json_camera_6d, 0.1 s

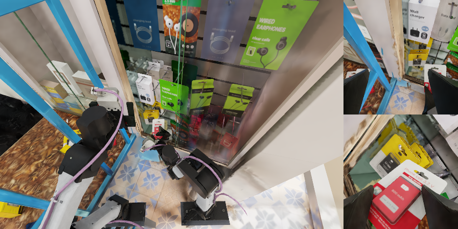R -89 98 833, -54 -70 47, 64 -70 -32, 70. L -201 -15 584, -2 -66 75, 100 2 4, 87. Camera 866, -3 -62 -78
{"right": {"position": [-0.089, 0.098, 0.833], "rotation": [-0.554, -0.124, -0.823, 0.636, -0.702, -0.321], "gripper": 0.070}, "left": {"position": [-0.201, -0.015, 0.584], "rotation": [0.040, -0.755, -0.654, 0.999, 0.016, 0.042], "gripper": 0.087}}

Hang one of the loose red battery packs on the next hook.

{"right": {"position": [-0.089, 0.092, 0.835], "rotation": [-0.552, -0.100, -0.828, 0.631, -0.699, -0.336], "gripper": 0.030}, "left": {"position": [-0.201, -0.015, 0.581], "rotation": [0.043, -0.757, -0.651, 0.999, 0.019, 0.044], "gripper": 0.087}}
